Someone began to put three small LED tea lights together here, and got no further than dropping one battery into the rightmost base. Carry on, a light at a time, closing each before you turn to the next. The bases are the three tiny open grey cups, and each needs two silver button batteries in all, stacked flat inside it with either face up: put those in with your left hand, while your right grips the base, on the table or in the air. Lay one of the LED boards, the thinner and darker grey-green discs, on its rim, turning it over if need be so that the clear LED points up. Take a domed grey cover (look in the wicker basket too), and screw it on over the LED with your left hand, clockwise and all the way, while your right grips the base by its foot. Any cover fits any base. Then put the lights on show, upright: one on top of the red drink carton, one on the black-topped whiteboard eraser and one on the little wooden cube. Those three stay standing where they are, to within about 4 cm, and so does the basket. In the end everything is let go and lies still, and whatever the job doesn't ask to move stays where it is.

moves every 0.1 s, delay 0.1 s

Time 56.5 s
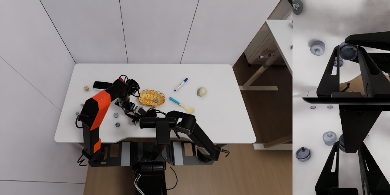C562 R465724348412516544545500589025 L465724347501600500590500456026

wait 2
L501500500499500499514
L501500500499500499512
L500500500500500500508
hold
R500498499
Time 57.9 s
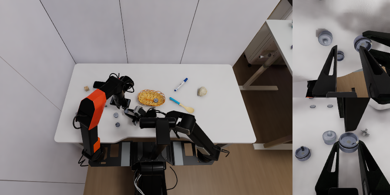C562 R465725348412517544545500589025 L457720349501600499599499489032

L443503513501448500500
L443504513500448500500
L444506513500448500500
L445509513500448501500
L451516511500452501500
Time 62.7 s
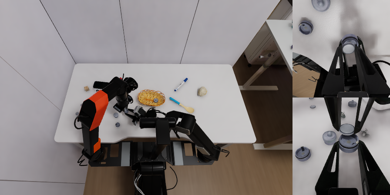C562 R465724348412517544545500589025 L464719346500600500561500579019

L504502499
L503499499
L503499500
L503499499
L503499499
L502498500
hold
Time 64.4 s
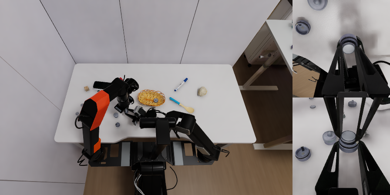C562 R465724348412517544545500589025 L465721346500600500561500579019

hold
hold
hold
L500500500500500500514
L500500500500500500513
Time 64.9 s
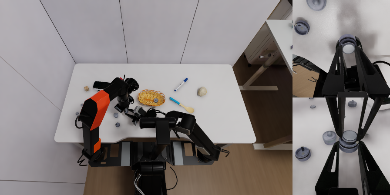C562 R465724348412517544545500589025 L465721346500600500561500579020

L500500500500500500509
hold
hold
hold
L497496500500497500500
L495492500500494500500
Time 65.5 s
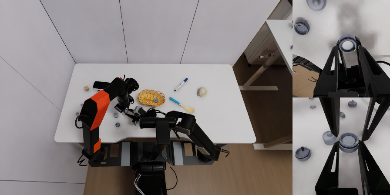C562 R465724348412517544545500589025 L465720346500600500561500579030

L471498500500488500500
L448506500501485500500
L431511497501481500500
L430511497501480500500
L430512497501479500500
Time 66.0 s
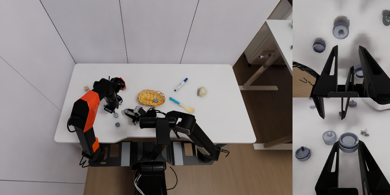C562 R465724348412517544545500589025 L447724346500600499543501590030

L430513498501479500500
L434513497501480501500
L439512497501481501500
L450510497500484501500
L457509498500486501500
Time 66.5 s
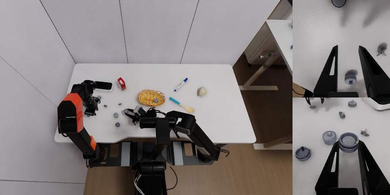C562 R465724348412517544545500589025 L417730346501600500514500599030

L469508498500491500500
L477507498499493500500
L488504498499496500500
L495502499
hold
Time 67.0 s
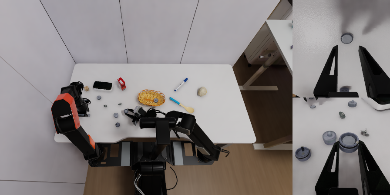C562 R465724348412517544545500589025 L405732345501600501502499600030

hold
hold
L500506499
L500513499
L500515498
L500514498
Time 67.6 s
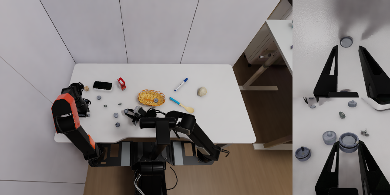C562 R465724348412517544545500589025 L405735346500600501502499600030

L500509498
L500506498
L500503499500500500482
L500502499500500500482
L500502497499500500488
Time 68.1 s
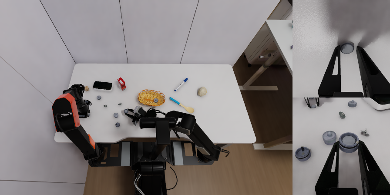C562 R465724348412517544545500589025 L405738346500600502502498600021

L500502495498500500494
L500502495498500500494
L501502496498500500494
L508495496498503500504
L516487496498506500500
L536478499500513500500
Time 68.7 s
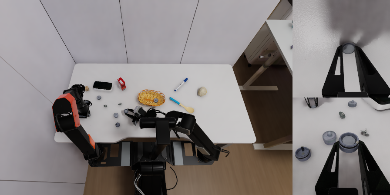C562 R465724348412517544545500589025 L406737345500600500504500600018

L551472504502517500500
L564472505503520500500
L570474505503521500500
L573476503502523500500
L574478503501523499500
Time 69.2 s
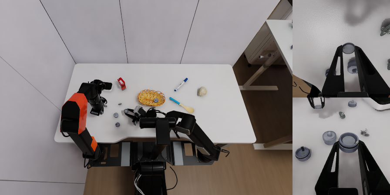C562 R465724348412517544545500589025 L432726345499600499530501595018

L572480503501521499500
L571482502500520499500
L557490501500517500500
L543497501500513500500
L524505500499507500500
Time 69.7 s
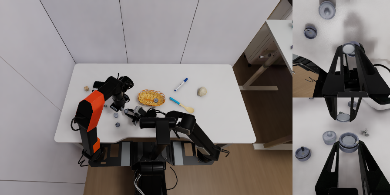C562 R465724348412517544545500589025 L461718347500600501558499581018

L514509500
L507507499
L504503498
L502500499
L502500499
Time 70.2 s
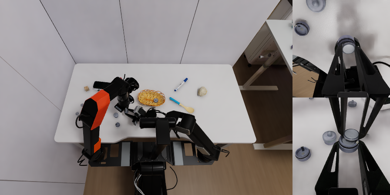C562 R465724348412517544545500589025 L465720347499600500561500579018

L502500499
L502499500
L502499500
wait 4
L499499499
L499499498
L499500498
hold
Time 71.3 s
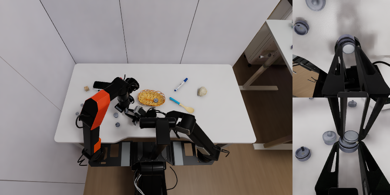C562 R465724348412517544545500589025 L466721346500600500561500579018

hold
hold
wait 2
L499500499
hold
hold
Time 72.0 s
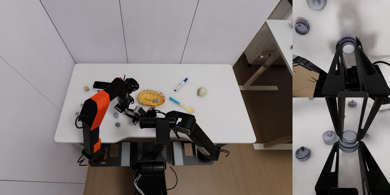C562 R465724348412517544545500589025 L465721346500600500561500579018

hold
hold
L500501500500500500518
L500500500500500500518
L500500500500500500512
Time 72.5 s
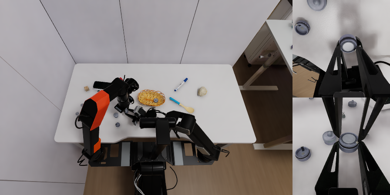C562 R465724348412517544545500589025 L465721346500600500561500579028

hold
hold
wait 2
L499498502500509500500
L498496503500519500500
L496493506500533500500
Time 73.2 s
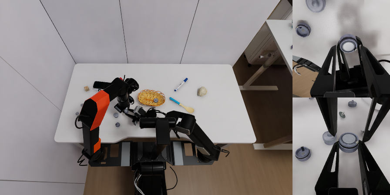C562 R465724348412517544545500589025 L465720346500600500569500573035

L494491509500543500500
L493490511500547500500
L493491512500549501500
L493496512500551501500
L493501512500551501500
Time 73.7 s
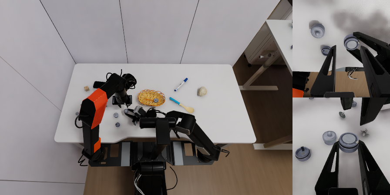C562 R465724348412517544545500589025 L462715350501600501600499496035

L492508511499550501500
L492511512499550501500
L493514512499550501500
L493515511499551501500
L492515510499551501500
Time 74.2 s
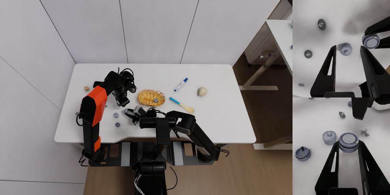C562 R465724348412517544545500589025 L459718356501600501554500416035

L492515510499550501500
L492515510499550501500
L492515510499551501500
L492515510499551501500
L492515510498550501500
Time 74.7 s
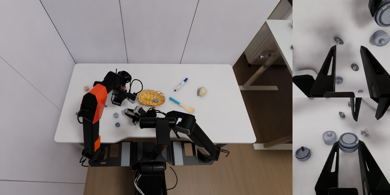C562 R465724348412517544545500589026 L457723361501600501461501408035

L492515510498547501500
L492514510499544501500
L493512508499537500500
L494511506499530501500
L495509505499522501500
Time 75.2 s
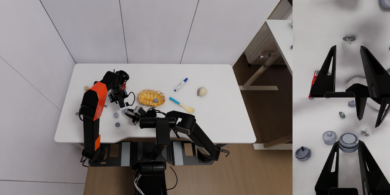C562 R465724348412517544545500589026 L455728365500600500406500465035

L496507503499515501500
L497505502499507501500
L498504501
L498503501
L498503501
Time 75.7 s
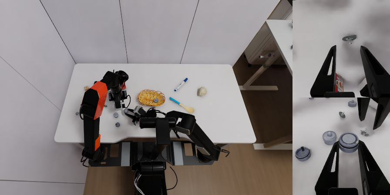C562 R465724348412517544545500589026 L454730366500600500402500482035

L498502501
L498502501
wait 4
L500506500511500501500
L500512500521500503500
L501510494524501503500
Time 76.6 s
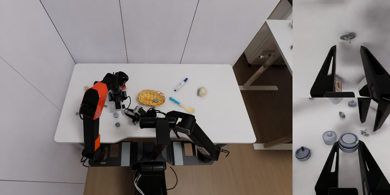C562 R465724348412517544545500589026 L453734368497600508402498481035

L502505494523502502500
L501503495517501501500
L502502495512501501500
L502500497507500500500
L502500497504500500500
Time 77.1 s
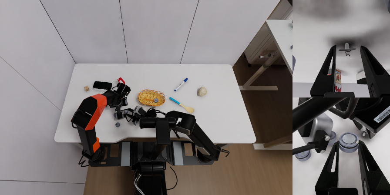C562 R465724348412517544545500589026 L453737367492593537402499482035

L501500497502501500481
L501500497500501500481
L501500498500500500488
L501499498500500499494
L501499498500501500494
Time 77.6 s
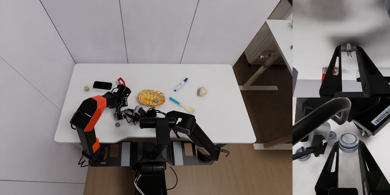C562 R465724348412517544545500589026 L453737367492592540402499482022

L501500499500500500494
L501496500496495499504
L500492500491491498500
L501491502487487496500
L500494504484483495500
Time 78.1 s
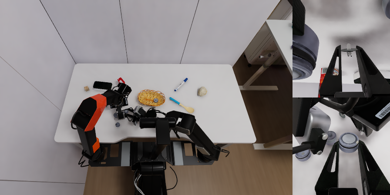C562 R465724348412517544545500589026 L453735365492595531403500474022

L500497504481479494500
L499499504479477492500
L499501505478475488500
L498502505478472486500
L497503505478471483500
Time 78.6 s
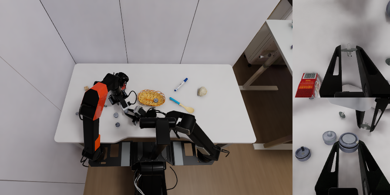C562 R465724348412517544545500589026 L455732364504600496420501440022

L497503505479470480500
L496504505481469478500
L496504504483470476500
L496504502487471475500
L495504502490471476500
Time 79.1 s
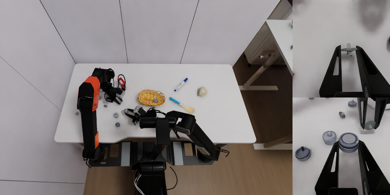C562 R465724348412517544545500589026 L456732365550584478460500408022

L495503501493473477500
L496501500497475477500
L496502499499478480500
L496503498501481482500
L497505499502485486500
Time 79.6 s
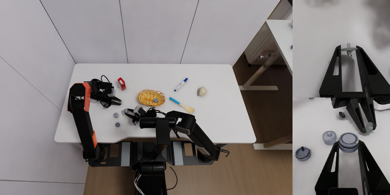C562 R465724348412517544545500589026 L456733366584555501502498400022

L497508499502487489500
L498506499502493494514
L498502498502498498514
L499499500501499500510
L499499502
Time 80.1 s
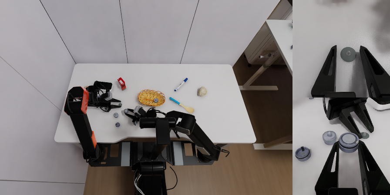C562 R465724348412517544545500589026 L455736366589543513516498401034

hold
hold
hold
hold
hold
L499493500499500501500
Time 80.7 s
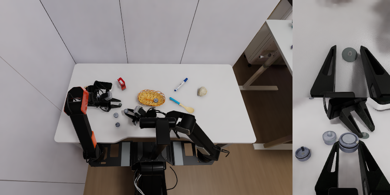C562 R465724348412517544545500589026 L455735366589543514517499401035

L499487500498500502500
L499487502489496512483
L500490501479492522483
L503491501477489528489
L503492501478487530500
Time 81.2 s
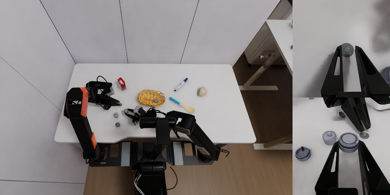C562 R465724348412517544545500589026 L453734366576564510529479407019

L503494500481484531500
L504496500483481531500
L505497500488481529500
L505498501491482528500
L504501500493485524500
